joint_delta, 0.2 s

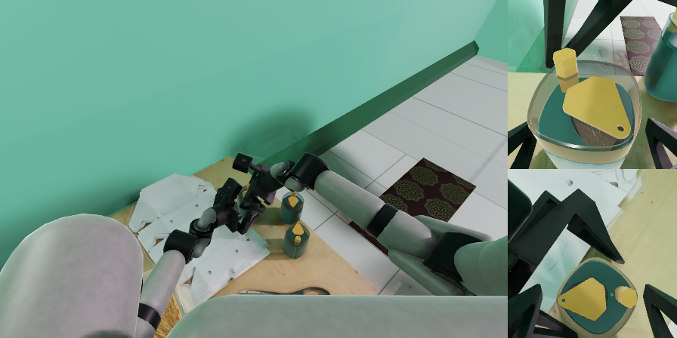R joints -17 16 -43 -97 -10 44 -44, 514 77 82, 18 59 -79, 96 -28 0, 85. L joints 17 25 -10 -102 2 3 -36, 514 78 38, 62 -70 -36, -75 -67 0, 90. Torso joints 240. Base. Camera 65 60 653, 69 0 -72, 0 -100 0

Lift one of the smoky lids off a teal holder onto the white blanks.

R500500500500500500501498 L500500500500499499500497 B500500500
